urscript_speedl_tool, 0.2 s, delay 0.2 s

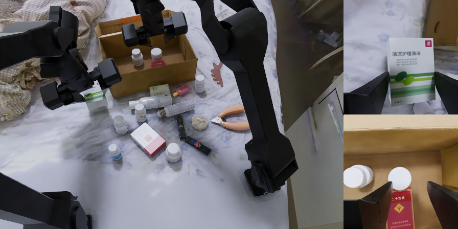R -45 467 571, 6 93 35, 97 -13 19, 42. L -215 471 361, 3 96 26, 91 -14 39, 52. Camera 552, 0 85 53, 100 0 0

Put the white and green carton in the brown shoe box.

speedl(in_tool([-0.107, 0.223, -0.103, 0.11, 0.00, 0.01]), a=5) # right
rq_move(123) # right
speedl(in_tool([0.112, 0.176, -0.066, 0.17, -0.01, 0.17]), a=5) # left
rq_move(114) # left
